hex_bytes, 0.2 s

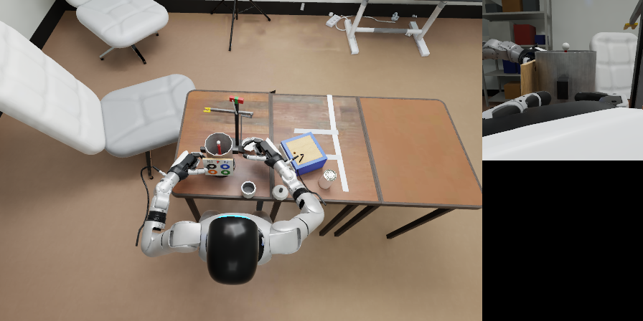R 18 937 569, -100 -8 -4, -4 1 100, 28, tips -20 114 169, -21 154 174, -20 111 95, -39 113 88, -57 125 83. L -130 956 508, 95 32 2, -4 7 100, 8, tips 5 125 165, 5 144 167, 13 112 98, 34 115 95, 53 125 92. Camera 1067, 0 87 49, 100 0 0

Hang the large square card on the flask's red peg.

800800800800800800A9E80080080080080080080080080080080080080080080080980B781800800800C268017CC81C805846825800800800800800800800800800
